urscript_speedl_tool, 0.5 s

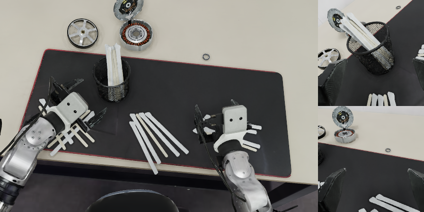R 172 732 338, -18 19 97, 98 0 18, 82. L -113 746 362, 60 34 73, 64 34 -69, 82. Camera 861, 5 91 42, 100 -6 0

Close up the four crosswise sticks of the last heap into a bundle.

speedl(in_tool([0.000, 0.000, 0.000, 0.00, 0.00, 0.00]), a=5) # right
rq_move(0) # right
speedl(in_tool([-0.070, 0.014, -0.044, -0.95, -0.65, 1.15]), a=5) # left
rq_move(2) # left
